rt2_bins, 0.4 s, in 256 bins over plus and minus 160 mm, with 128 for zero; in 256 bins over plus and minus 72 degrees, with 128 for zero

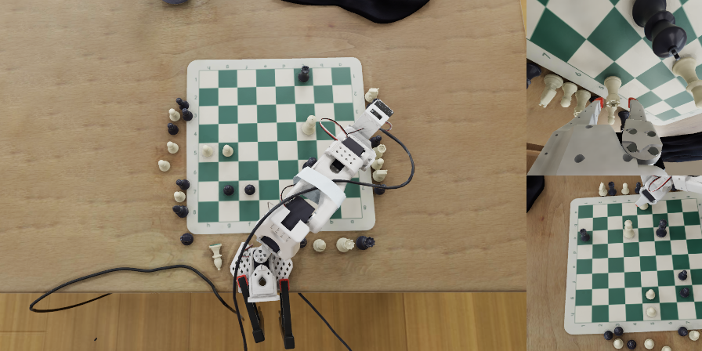R 192 -184 41, 30 -30 -91, 74 67 2, 29. Camera 1 0 715, 20 -2 -98, -7 -100 1

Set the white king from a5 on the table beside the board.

0 128 128 127 128 128 128 233
